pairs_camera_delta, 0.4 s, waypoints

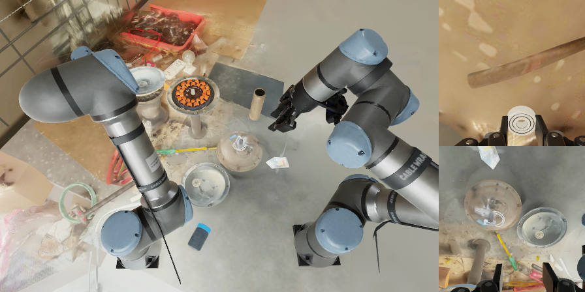R 157 -71 759, -40 38 83, -25 83 -50, 45. L -435 -202 1232, 20 40 89, -54 -71 45, 31. Camera 973, 1 -52 -85

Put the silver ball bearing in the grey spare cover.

R: position x=+0 y=+0 z=+0 grip=-1 | L: position x=-14 y=-7 z=-67 rotation rx=-0.1 ry=+0.0 rz=+0.0 grip=-31
